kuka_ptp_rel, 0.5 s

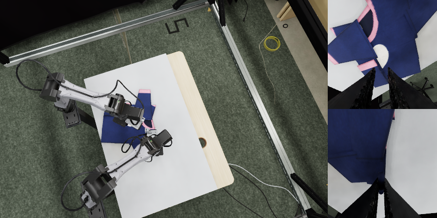R joints 20 117 85 -58 0 -56, 358 -121 35, 0 -1 -100, 97 -26 0, 12. L joints -32 104 81 -65 0 14, 286 69 93, 2 -2 -100, -73 -68 0, 29. Camera 383 -209 1218, 8 23 -97, 94 -33 0

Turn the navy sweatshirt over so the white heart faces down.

R: GRIP(0.0)
L: PTP_REL {A1 8.98, A2 7.49, A3 10.47, A4 -3.05, A5 -0.08, A6 28.39}
L: GRIP(29.9)
